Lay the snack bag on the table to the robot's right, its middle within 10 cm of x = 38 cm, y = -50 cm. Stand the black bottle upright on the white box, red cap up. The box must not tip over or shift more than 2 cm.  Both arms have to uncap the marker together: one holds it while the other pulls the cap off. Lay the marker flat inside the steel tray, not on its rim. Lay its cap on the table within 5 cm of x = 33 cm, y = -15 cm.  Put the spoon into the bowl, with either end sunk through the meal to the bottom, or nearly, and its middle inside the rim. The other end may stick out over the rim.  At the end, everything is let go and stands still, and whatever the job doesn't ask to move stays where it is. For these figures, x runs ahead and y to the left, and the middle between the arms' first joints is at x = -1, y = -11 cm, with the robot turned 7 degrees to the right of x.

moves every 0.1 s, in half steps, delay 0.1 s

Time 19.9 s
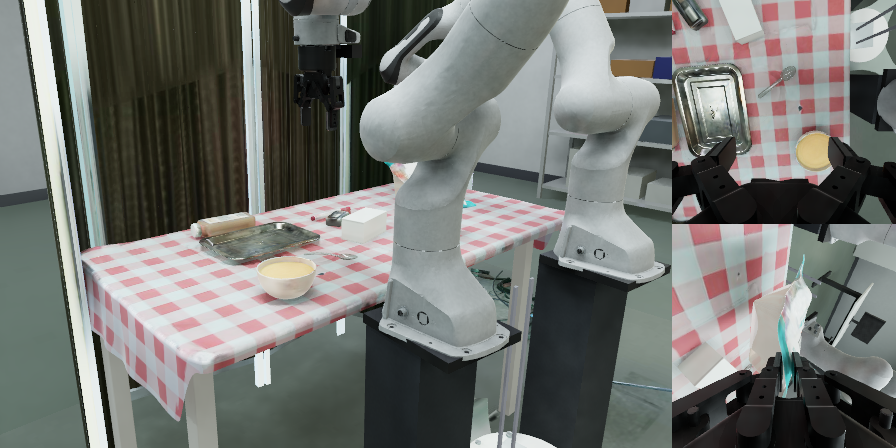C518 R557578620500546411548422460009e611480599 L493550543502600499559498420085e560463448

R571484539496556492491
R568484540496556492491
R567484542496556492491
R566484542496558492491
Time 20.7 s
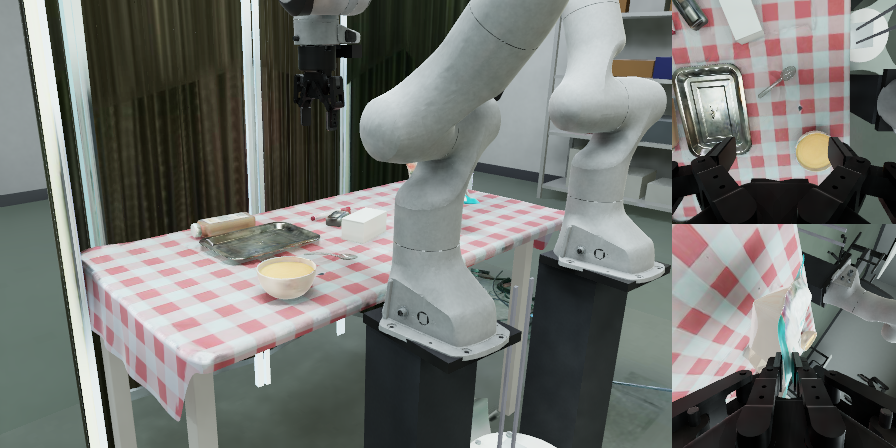C518 R580579638453546425519422441009e627473597 L493550543502600499559498420085e560463448

R563484547495550496491
R543484529495536496491
R542488531493528495491
R542492535493520495491
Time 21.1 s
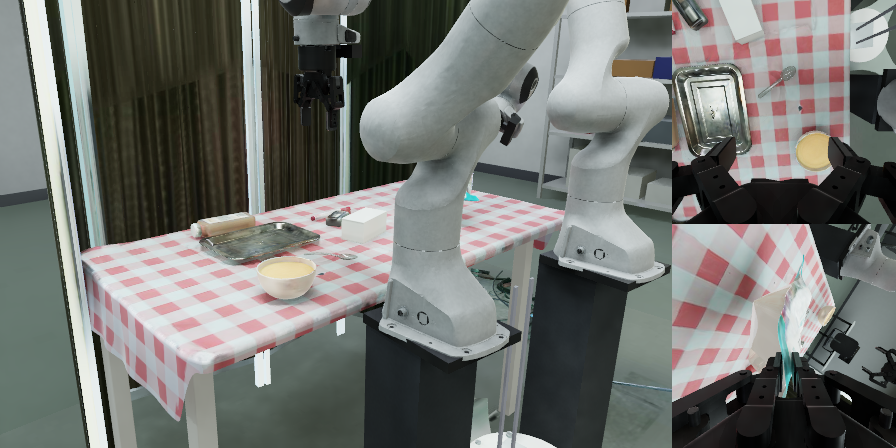C518 R590579646437546438505422438009e633471597 L493550543502600499559498420085e560463448

R541496539493518497491
R550500549494512498491
R557506560494508498491
R564514569493504497491
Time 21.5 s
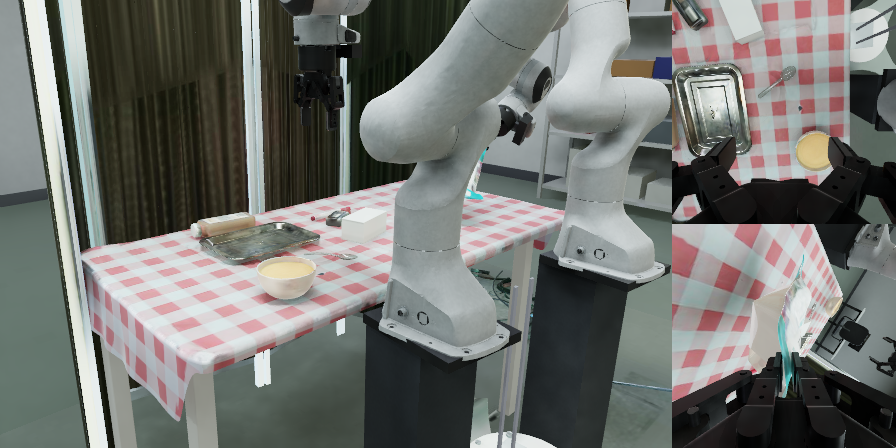C518 R598579651432547444499422437009e636472597 L493550543502600499559498420085e560463448

R566528569492500499491
R567540566489496500491
R558542551489492500491
R545554538491490501491
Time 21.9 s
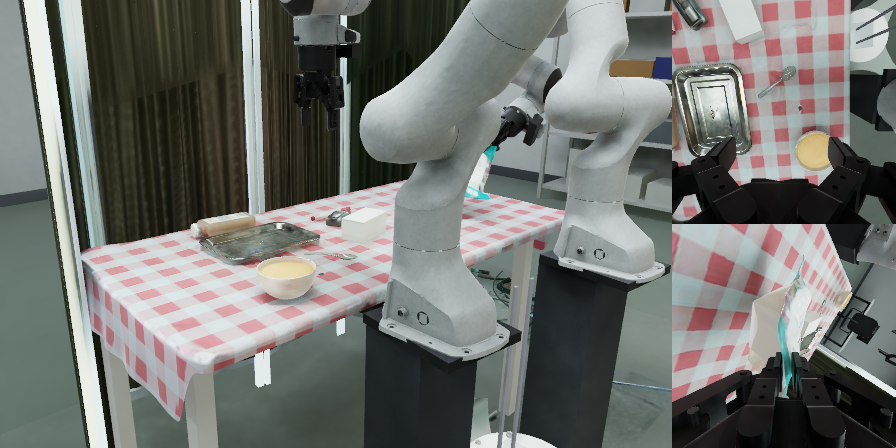C518 R607582661429548447495423437009e639476603 L493550543502600499559498420085e560463448

R534558528492488499491
R525552518494488500491
R515546510494488500491
R511538504494488500491
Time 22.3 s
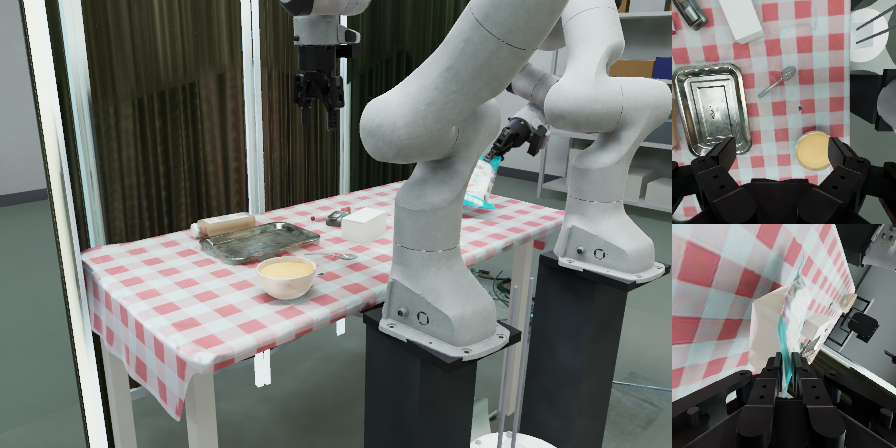C518 R612590665429547447495422438009e640483610 L493550543502600499559498420085e560463448

R507530503494490500491
R506526502494490500491
R506520502496492499491
R506518502496492499491
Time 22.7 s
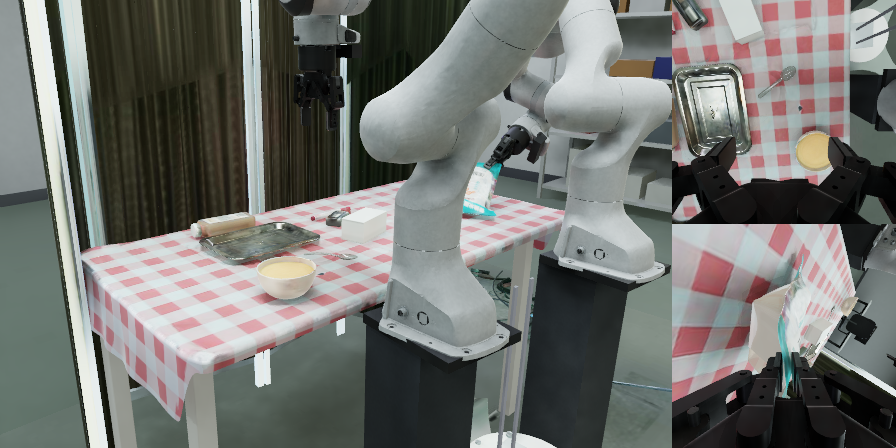C518 R612595665430546446496421438009e640487613 L493550543502600499559498420085e560463448

R506518502496492499491
R505520504496492499491
R505522504496492499491
R503518503496492499491
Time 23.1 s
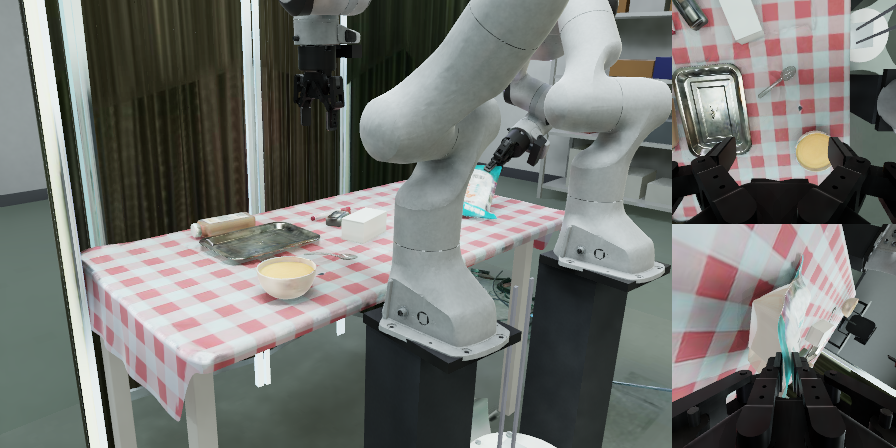C518 R613597665430546445496421439009e640488614 L493550543502600499559498420085e560463448

R503514503496492499491
R503508503496492499491
R503506503496492499491
R503506503496492499491
R503506503496492499491
R503506503496494499491
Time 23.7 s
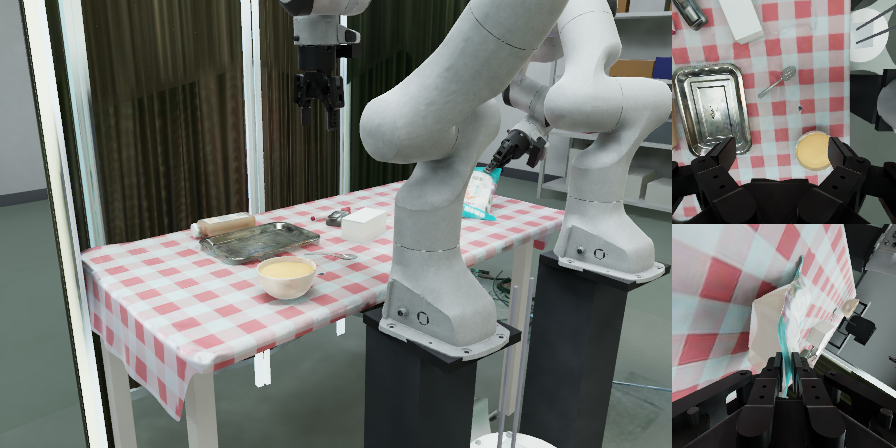C518 R613598665430546445497421439009e640489615 L493550543502600499559498420085e560463448

R504506500496494499491
R507506498
R508504496
R506502496
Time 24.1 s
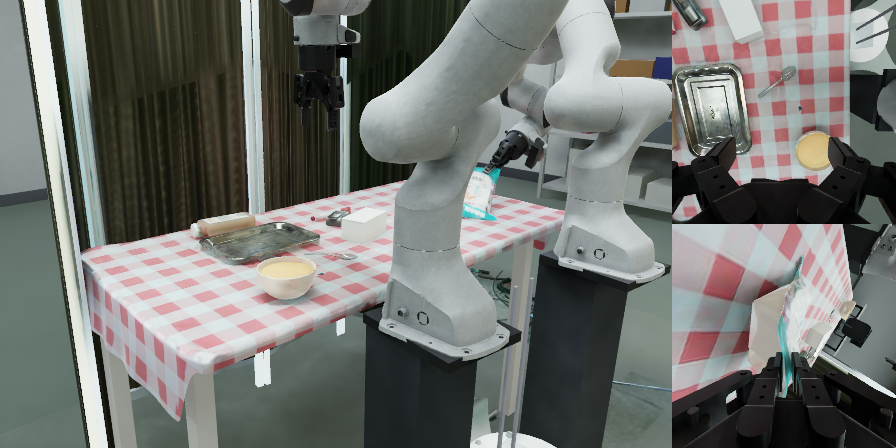C518 R612599666431545443499421439009e640491616 L493550543502600499559498420085e560463448

R506502496
R503500497
hold
hold
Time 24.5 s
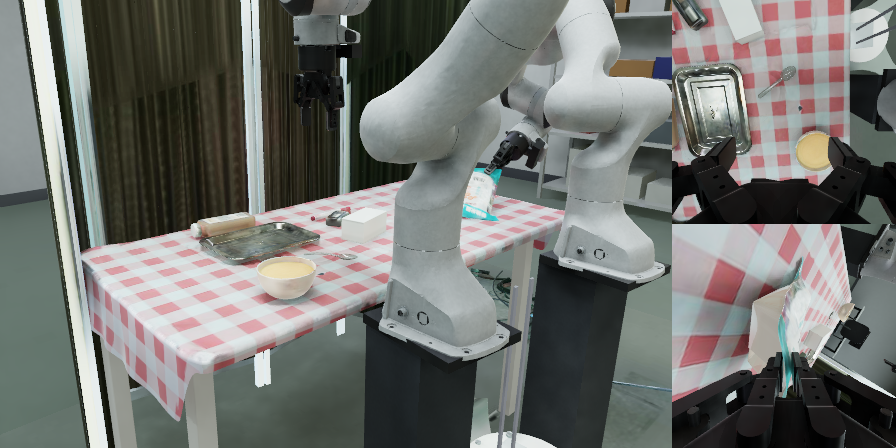C518 R613599666432545442499420440009e640491616 L493550543502600499559498420085e560463448

hold
R500500500501502498537
R500500500501502498537
R498500499501502498537
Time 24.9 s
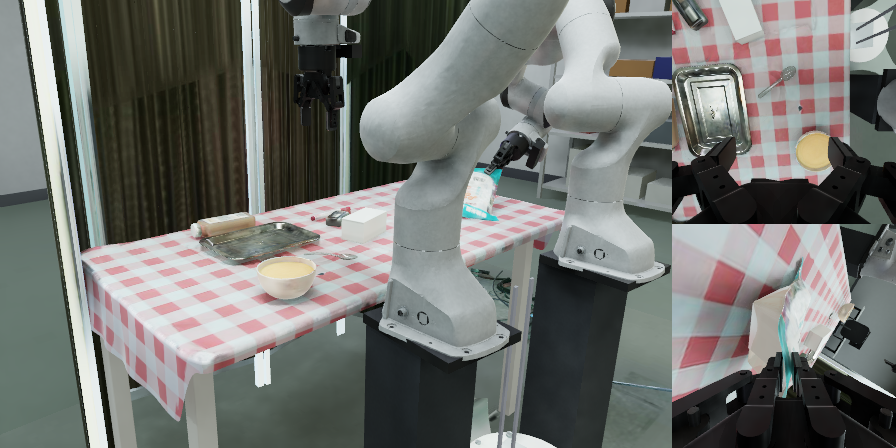C518 R614599665433545442498420440015e640491616 L493550543502600499559498420085e560463448

R496496500501502503525
R494494500501502503513
R494494498
R494494498
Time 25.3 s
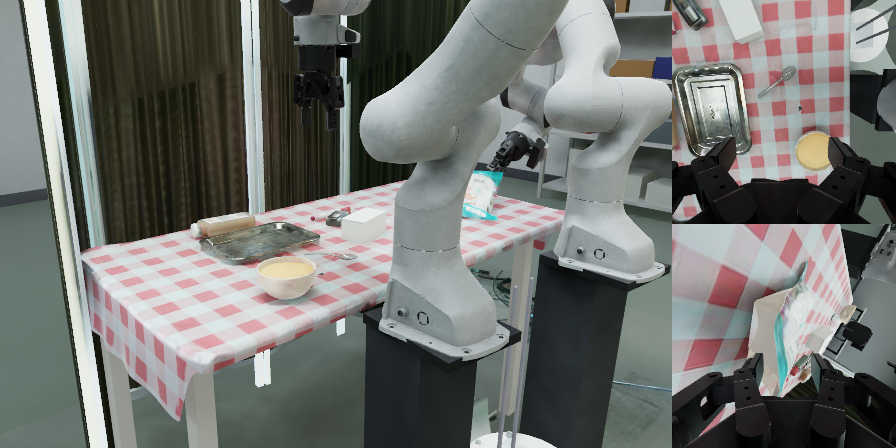C518 R614600665433546442498420440046e640491616 L493550543502600499559498420085e560463448

R494494498
R494494498
R494494498
R494494498
R494494500
R500492504 L503506510499498502500
R507490511 L504510518499496502500
R523486524 L510524542500490506493
R540480536 L513538567499486508493
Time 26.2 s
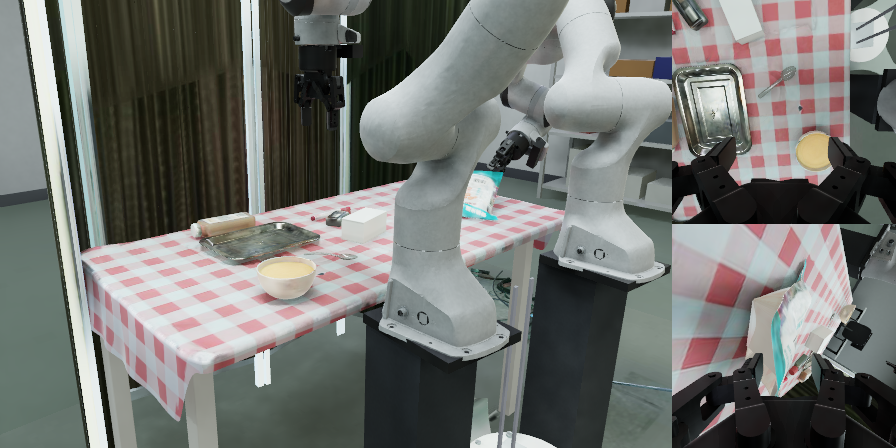C518 R614599666433546442498420440046e640491616 L493550544501600499560499420085e560463448

R546468543 L519554586498482510490
R549456546 L524566595498480510500
R546452543 L524568596497480507500
R533446532 L524566596498480506500
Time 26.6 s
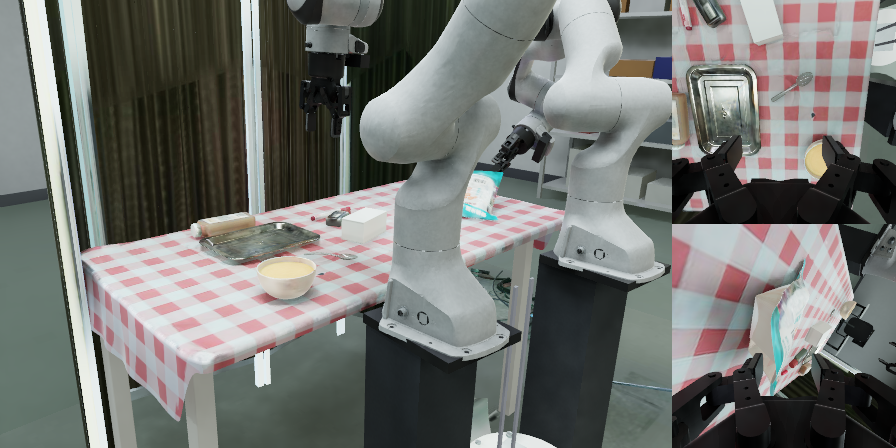C518 R618595669431546444498422438046e643491616 L495553552494600500565503424074e559461453

R522440521499492497500 L521560598498480506500
R515438512500490496500 L519554599499480508500
R504438501504486495500 L515554602499480508492
R496444492509482493500 L512556600498482510492
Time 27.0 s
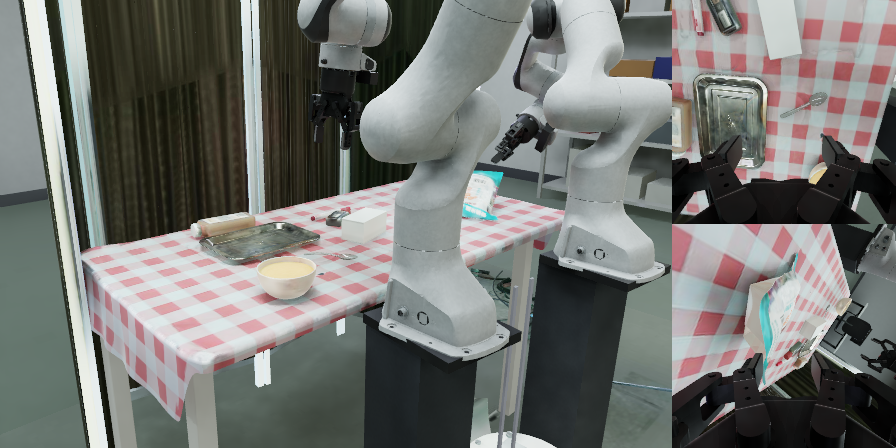C518 R621586673430545445500423436046e644489615 L500562566489599499572507431074e554458465

R490450486514480492500 L508556599497482509493
R481462476518476492500 L506558598496480511500
R475474469524472494500 L505558600498480512500
R475486465527470495500 L507558601498480510500
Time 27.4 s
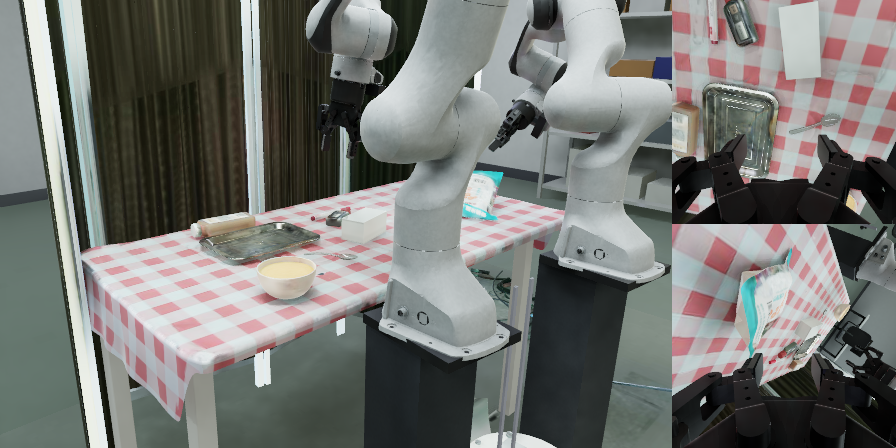C518 R618578673434550444503427431046e642484611 L503569578483598497578511438066e548456478

R474490462529470496500 L508560603499480508493
R474492462529470496500 L510560604499480508493
R477492464531472497500 L510560604499480508494
R478490466531472497500 L512562605499480508500
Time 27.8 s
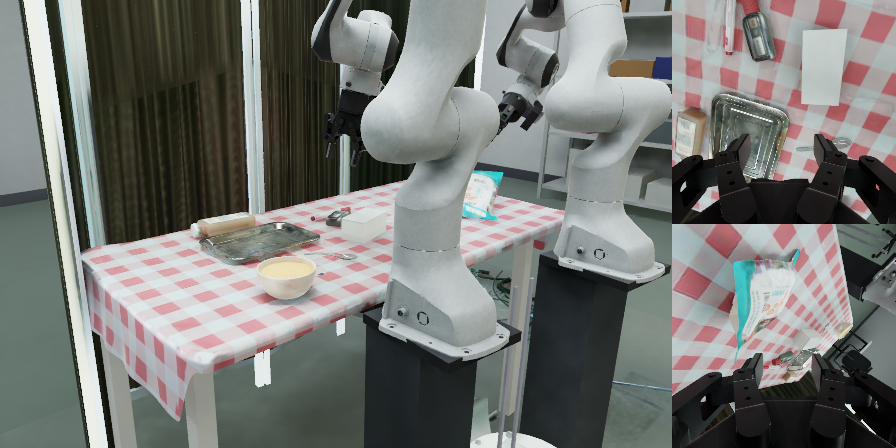C518 R612575670440558444512438423046e639478604 L505576590477597494582516445059e539457491

R478488466532472495500 L515564604499480508500
R478486466532472495500 L516562600497480507500
R478486468532470495500 L519562599497480509495
R478486468532470495500 L520562599497480509495
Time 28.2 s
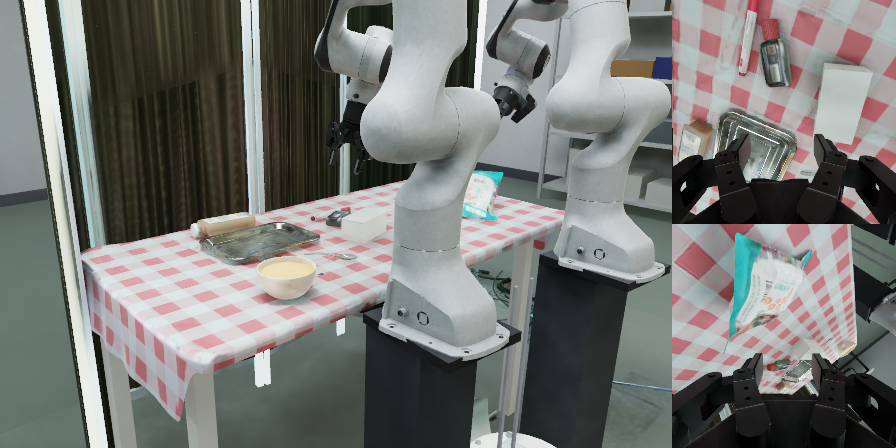C518 R606572666446566447521450416046e637471597 L507583603473596493586521453059e531462505

R480488469531470497500 L517562596496482511495
R481488471531472497500 L515562591497484509500
R485490473529474496500 L510562583497486509500
R489492477526478495500 L505556572497488507500
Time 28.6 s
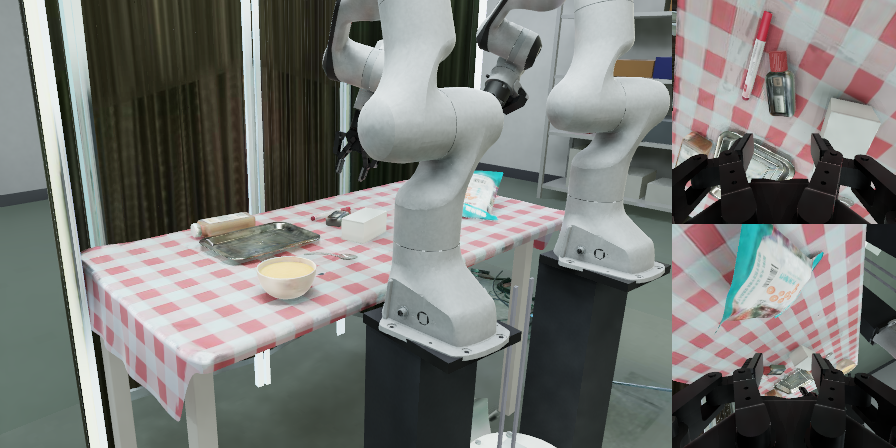C518 R600570663452573452531463413046e636466589 L511590615470595491588524460054e525469518

R494494481521480495500 L501548560497490507500
R500498487515484495500 L498536544498492506500
R505500491513486494500 L497530537498494506500
R507502494512486496500 L495526530498496506500
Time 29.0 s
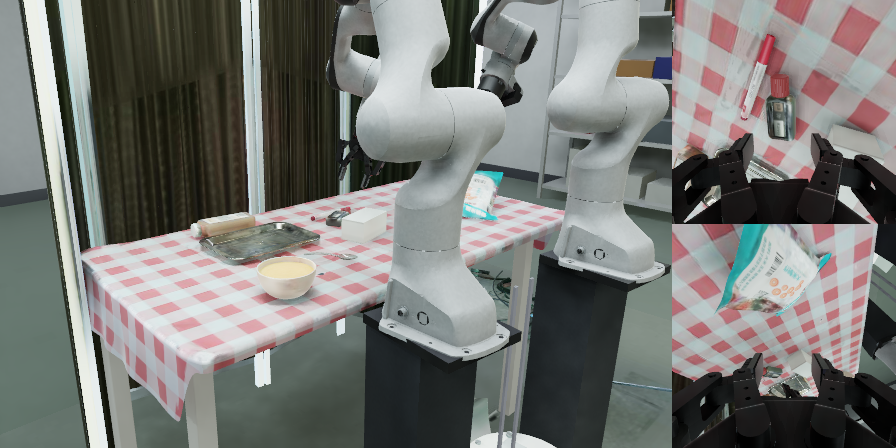C518 R597568660455577455537470412046e635463583 L512596622469594489589525463054e523475526

R506502496512486496500 L496524528498496506500
R506502496510488495500 L497524525498496506500
R506500496511488493500 L499524525498496506500
R506500496511488493500 L499524525498498506500
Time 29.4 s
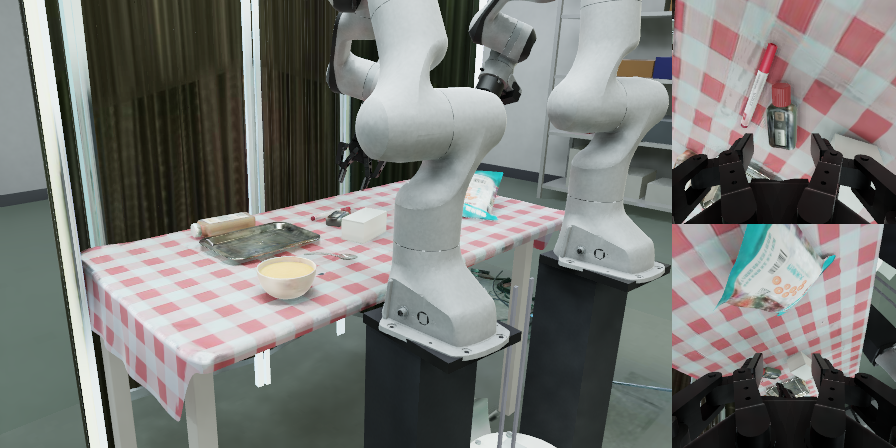C518 R596568659456579457539474412046e635462581 L512598624469594489590525464054e523478529

R506500496510488495500 L499524525498498506500
R508500496508490495500 L497522520498498506500
R509502499507490494500 L496518516498496506500
R513504500505492493500 L496514511498496506500
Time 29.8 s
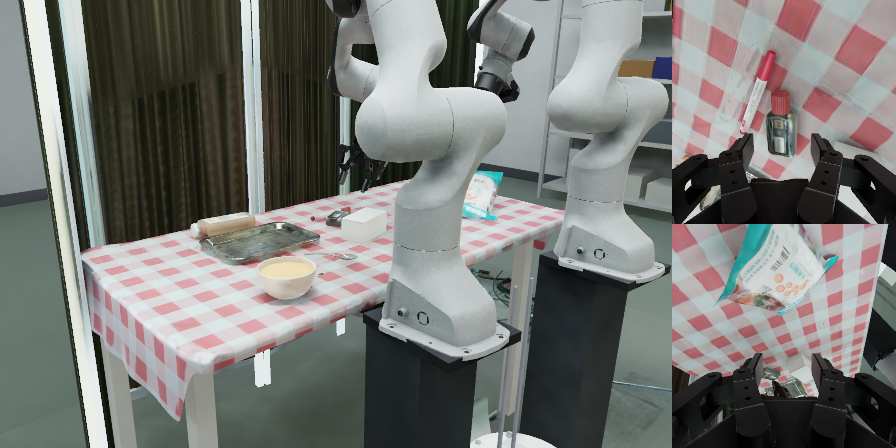C518 R595567659457580459541477412046e636462579 L513600626468594488590526464054e523480531

R512504502504492495500 L494510511498498506500
R512504502504494495500 L495508509
R512504502504494495500 L495508509
R510504502502494494500 L497510507
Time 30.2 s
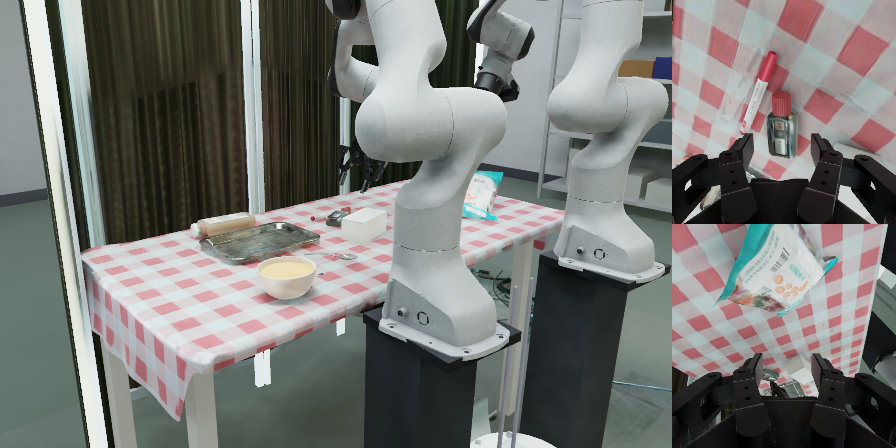C518 R595567658458581459542477412046e636461579 L512601627468594488590526464054e523481532

R506502502 L500508506
R504500501 L500506504
R501498503
R502498505
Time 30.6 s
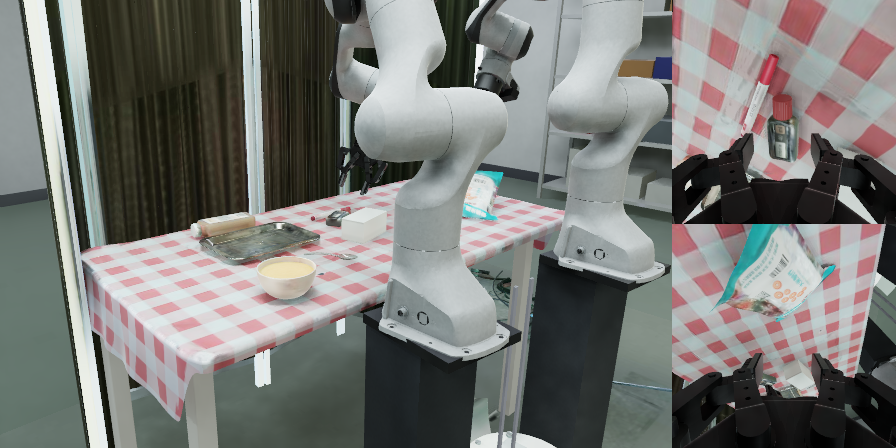C518 R596568658461582458544477413046e635461579 L512602628466593487589527464054e523482534

R502498505 L498496499
R502498505 L499496497
R500498504 L499496497
R499498504 L500498496
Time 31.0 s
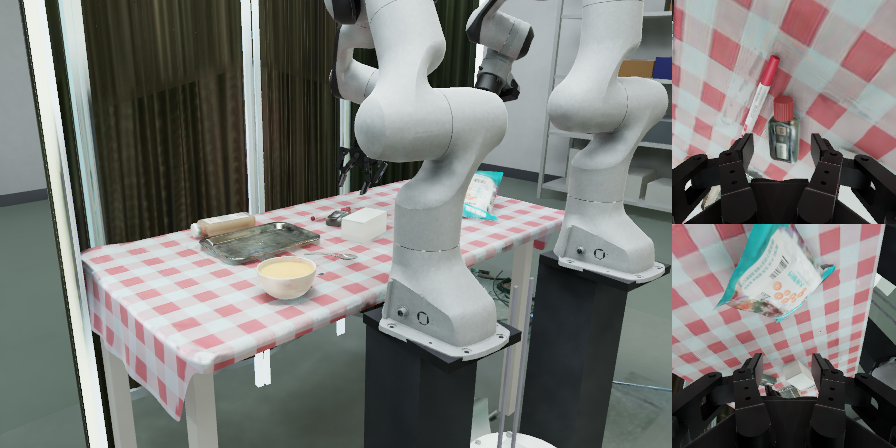C518 R597568658461582459544477413046e635461578 L512602628466593487589527465054e523483534

L500498496
L500498496
L500498496
L500498496
L500498496
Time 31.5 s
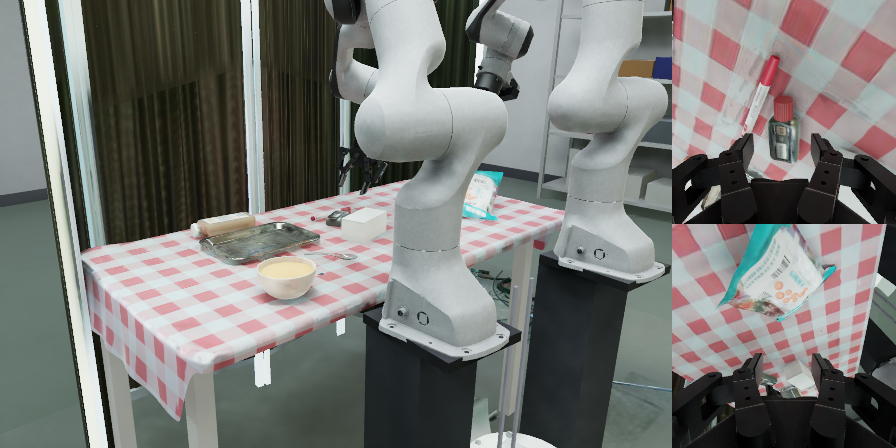C518 R596567659461582459544477413046e635461578 L512602628466593487589527465054e523482534

L500498496
L500498496
L500498496
L500498496
L500498496
L500498496
L500498496
L499498497
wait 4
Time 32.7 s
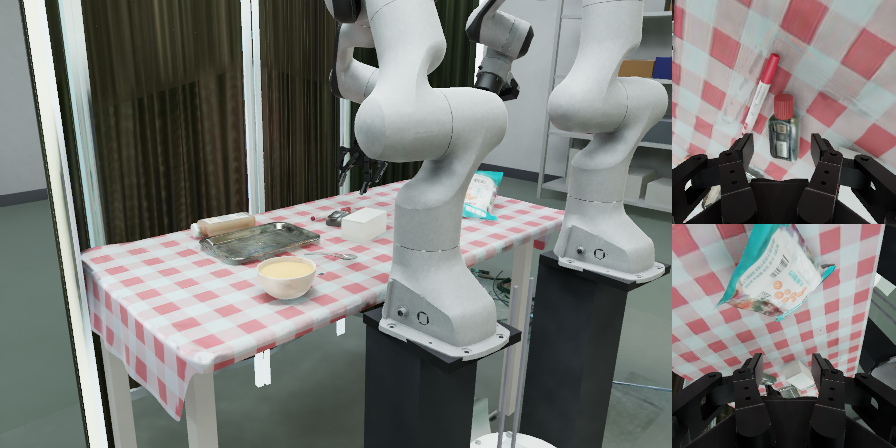C518 R596567659461582459544477413046e635461579 L512602628466593487589528465054e523482533

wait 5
L501508503
L500514504
L495532509
L491548514
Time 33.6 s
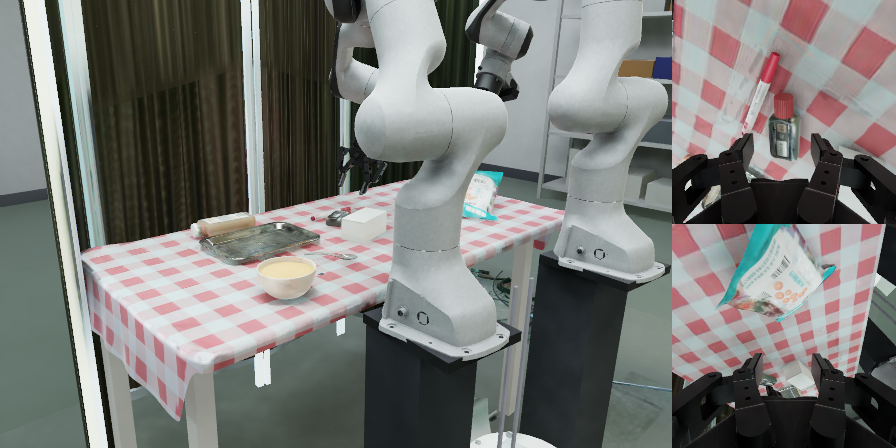C518 R596568659461582458544477413046e635462579 L512602627466593487589528465054e523482533

L489562519
L489570524503498499500
L493568525
L496552528
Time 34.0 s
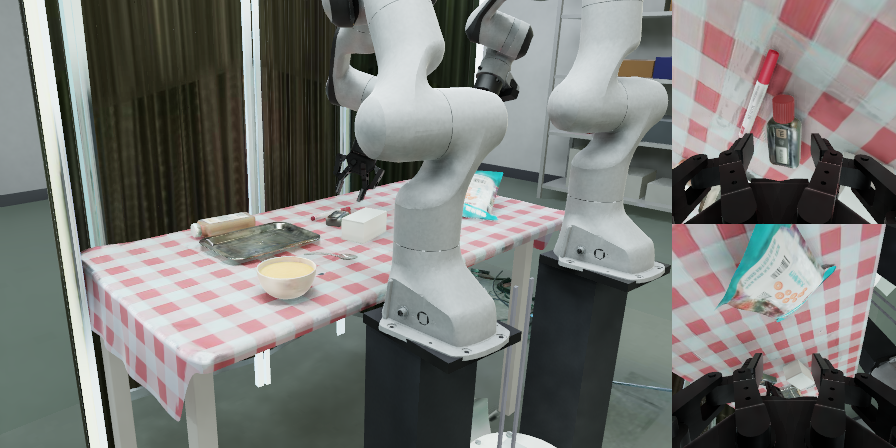C518 R596568659461582458544477413046e635462579 L510608627466593486589527464054e522484535

L499542532
L498534533
L497532535
L498532533
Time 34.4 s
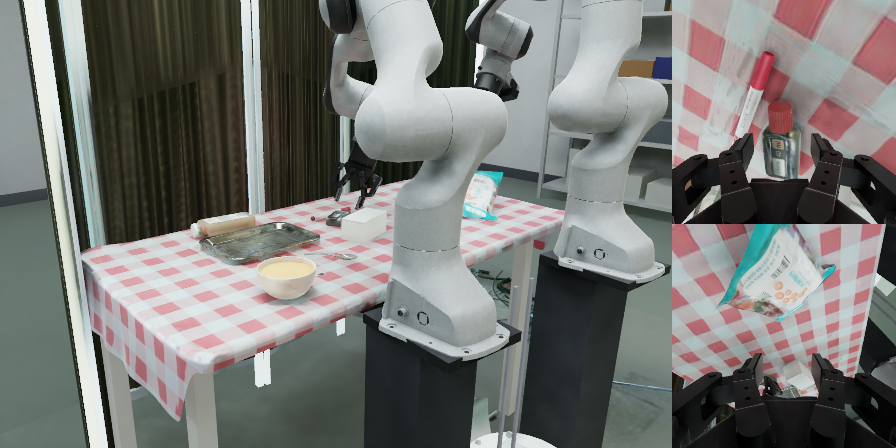C518 R596568659461582458544477413046e635462579 L509612627467593486589526464054e521487537

L499534532
L499536532
L501532532
L501530532
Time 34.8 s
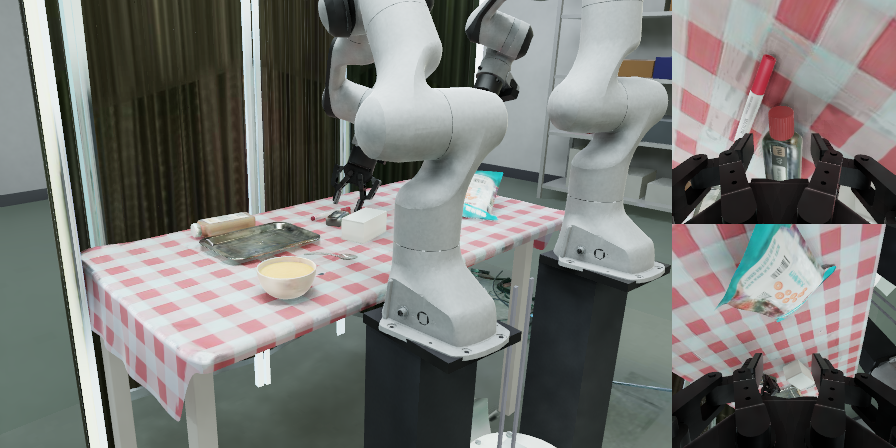C518 R596568659461582458544477413046e635462579 L509614627467593486589526464054e521488538

L501524530
L502522529
L502518529
L503518527
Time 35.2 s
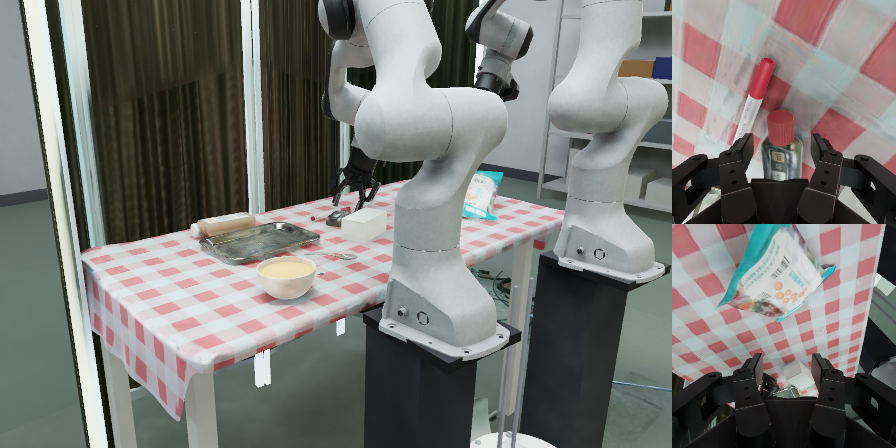C518 R596568659461582458544477413046e635462579 L508616628467593486590526464054e520490539

L501516526
L501518526
L502516524
L502514518
L500508511
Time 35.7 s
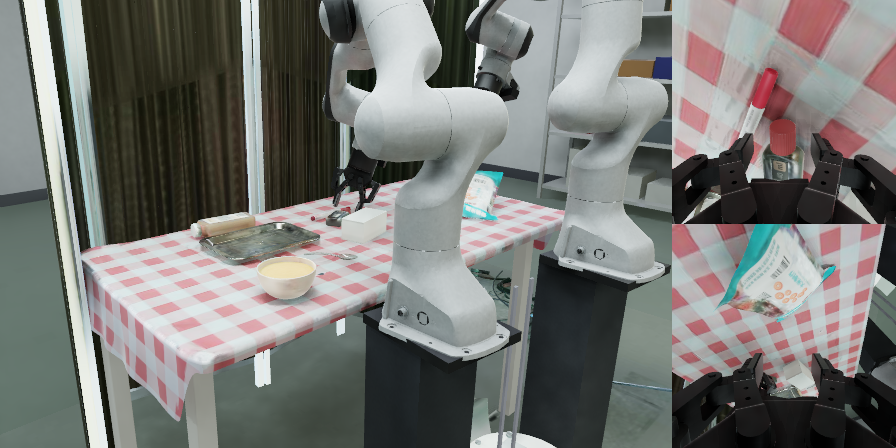C518 R596568659461582458544477413046e635462579 L508617630466593487590527465054e521491540

hold
L496496499
L497492497
L500494496
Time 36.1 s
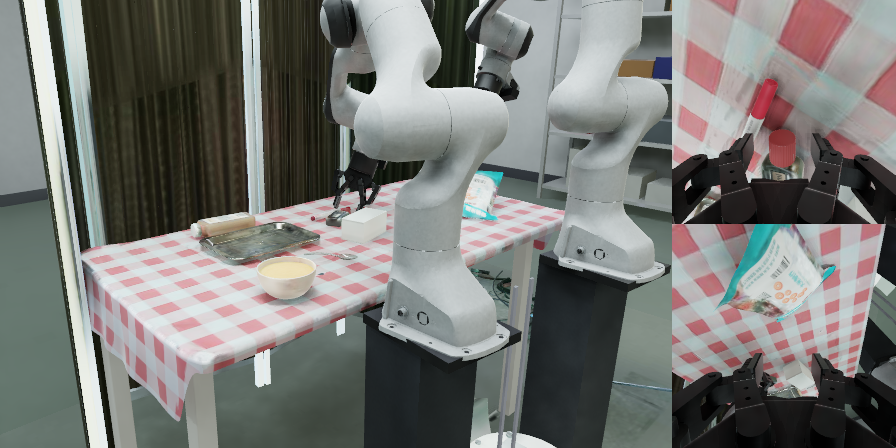C518 R596568659461582458544477413046e635462579 L509619632466593487590528466054e521493542

L500494494
L500496494
L500496494
L500496494
L500496494
L500496494
L500496494
L500496494
L500496494
L501496492
L501498492
L500498494
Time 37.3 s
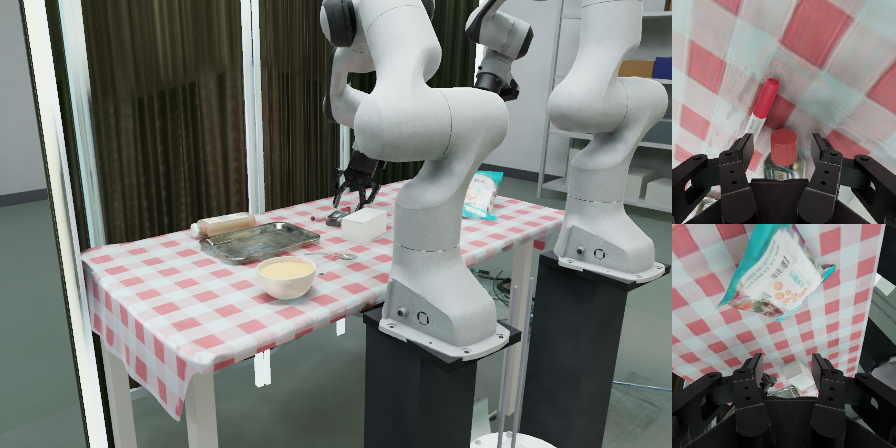C518 R596568659461582458544477413046e635462579 L509618632466593487590528466054e521493541

L500500496
hold
hold
hold
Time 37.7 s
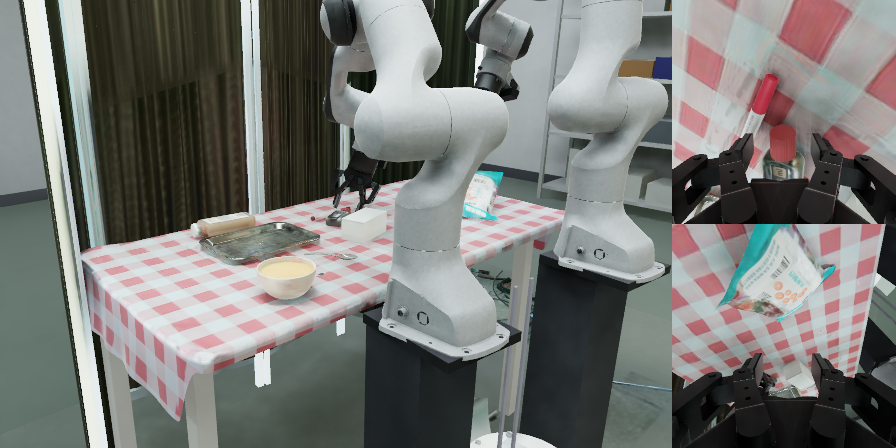C518 R596568659461582458544477413046e635462579 L508618631466593487590528465054e521492541

hold
hold
hold
L503500503501500498460
L501500503500500500460
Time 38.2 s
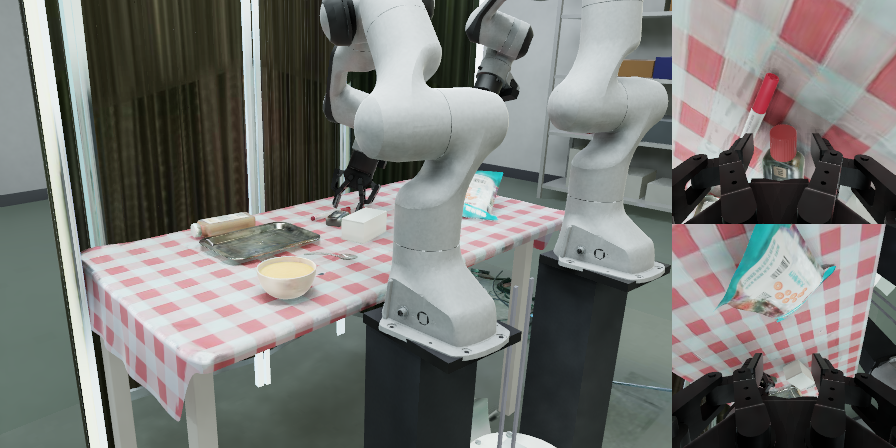C518 R596567659461582458544477413046e635462579 L508618631466593487590528465053e521492541

L501500503500500500460
L499500502500500500464
L499502502500500500475
L499502502500500500475
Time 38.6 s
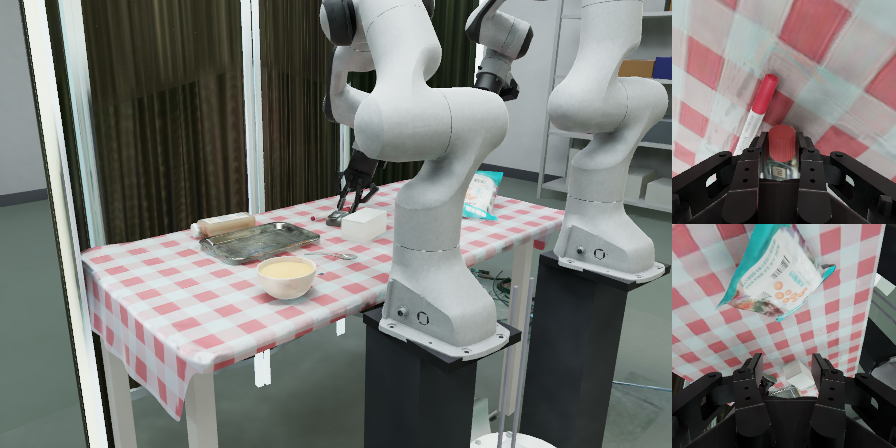C518 R596567659461582458544477413046e635462579 L509618631466593487590528465025e521492541

L499502502500500500475
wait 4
L499490502
L499480502
L500452500501500498490
L501426498503502497490
L505398487507504492490
L506382472512506485490
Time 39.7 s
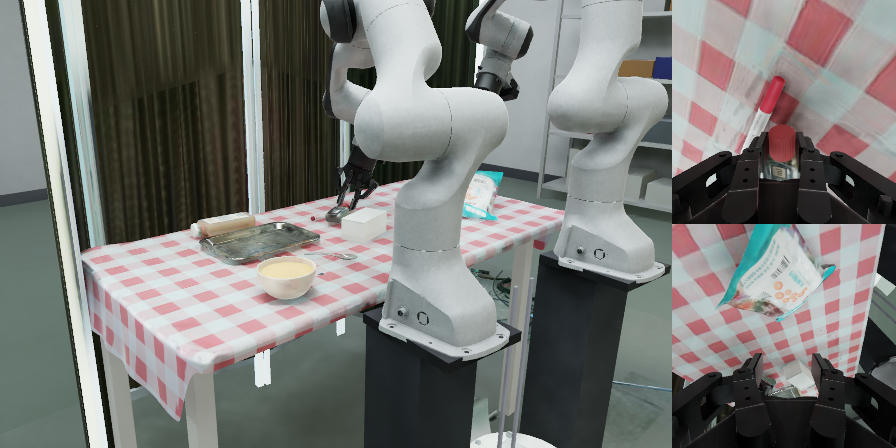C518 R596567659461582458544477413046e635462579 L508615632466593489590528466025e521491540

L509380452521510478490
L512386440531514473490
L510398427537518469490
L511410419540518468490
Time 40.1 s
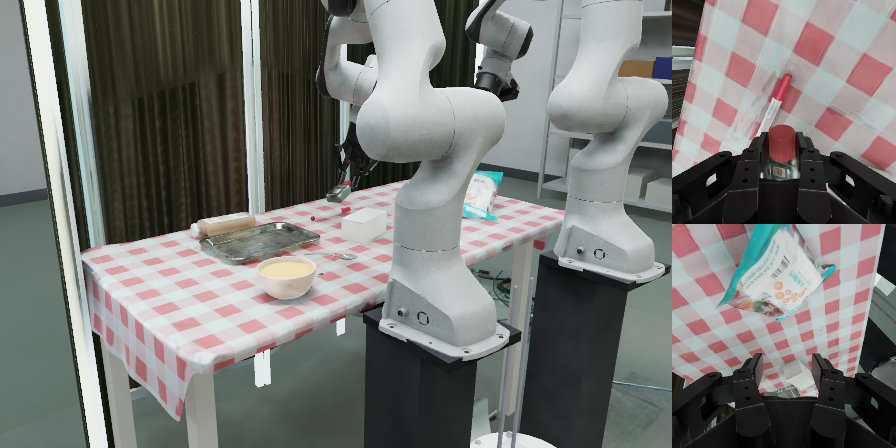C518 R596567659461582458544477413046e635462579 L510597632476597502591523465025e521478528

L511426414540518468490
L512440417541518470490
L512458421541516470490
L511472430540516474490
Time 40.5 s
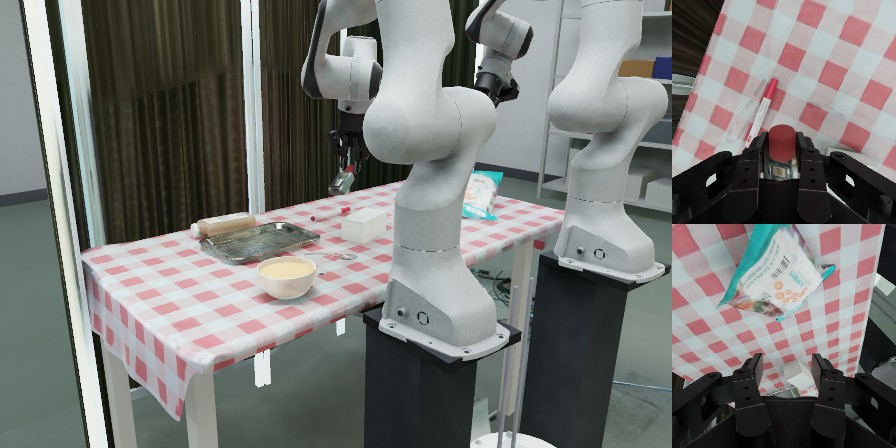C518 R596567659461582458544477413046e635462579 L512586624497597524591513460025e522466511

L504486444529512485490
L503490452526510488490
L502492467521506491490
L505488470524508488490
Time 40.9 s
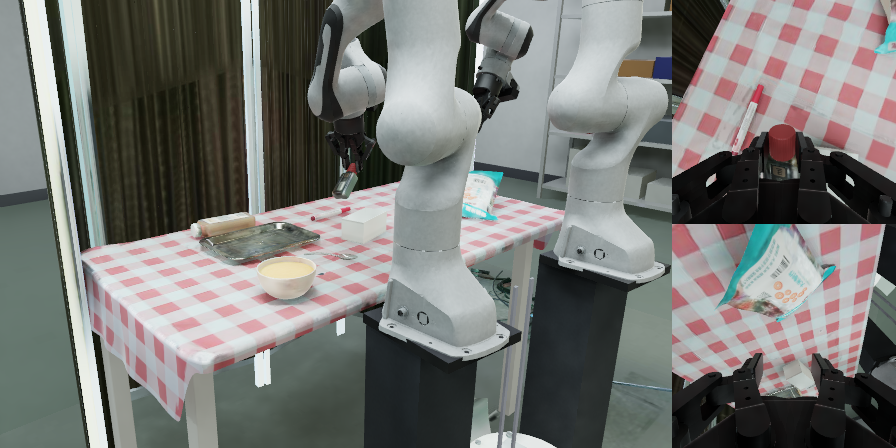C518 R596567659461582458544477413046e635462579 L513584616510592538590508457025e524462502

L502488473521508491490
L501488464526510486490
L500486460533512480490
L505486453539514476490e388516424
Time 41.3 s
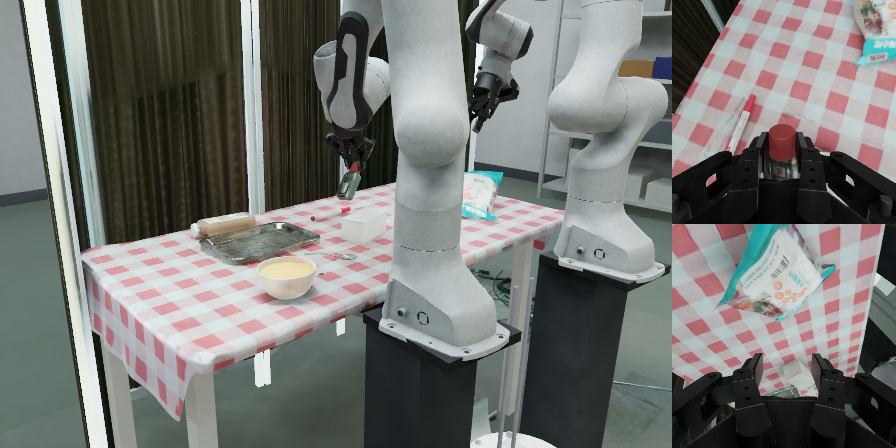C518 R596567659461582458544477413046e635462579 L514582612520585549588506454025e522461497

L508486450544518469490e328544400
L515480454546518462490
L518470464554518454490
L525462469557518451490
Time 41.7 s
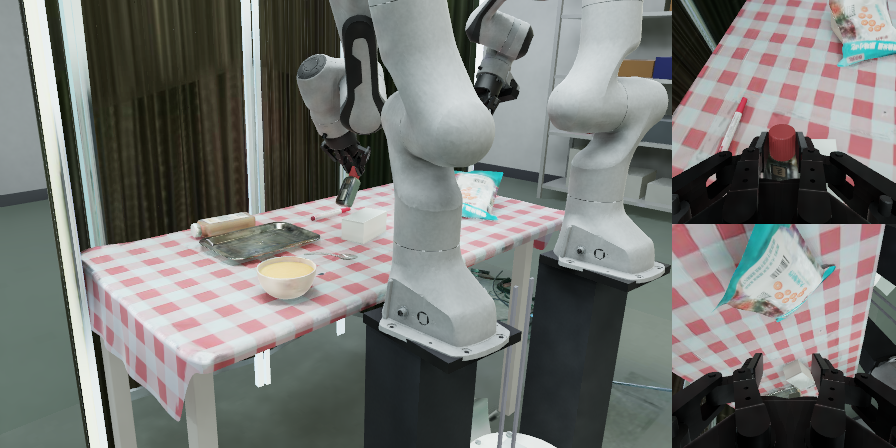C518 R596567659461582458544477413046e635462579 L513583602531575559585506447025e511463487

L529460468557518451490
L534460466555518450490
L531464463554518452490
L529476464547516460490
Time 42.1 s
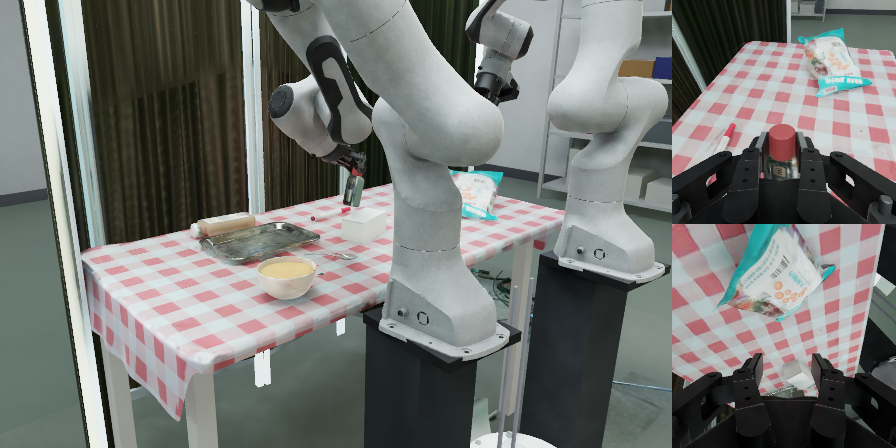C518 R596567659461582458544477413046e635462579 L515581596550551570581502441025e488475470

L523486468542514467490
L521498478533510476490
L519506490523506483490
L516508497518504487490
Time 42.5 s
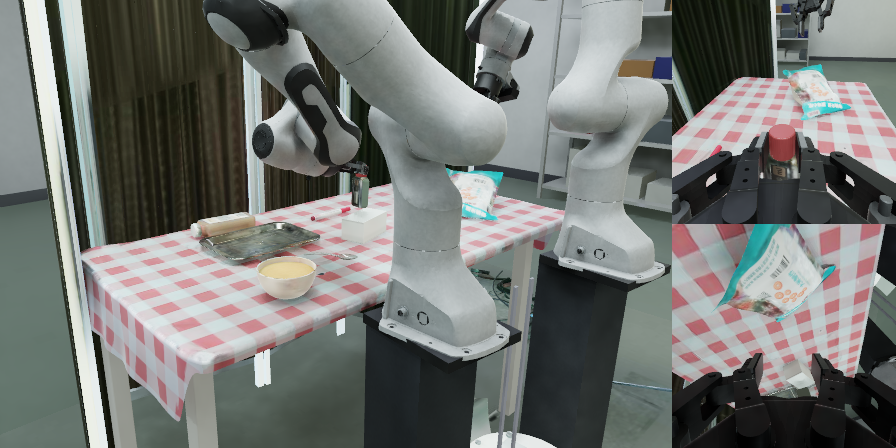C518 R596567659461582458544477413046e635462579 L516580591559532574578501437025e479485460

L516508502512504492490
L515510506509504493490
L516514508508504495490
L515512510506504496490
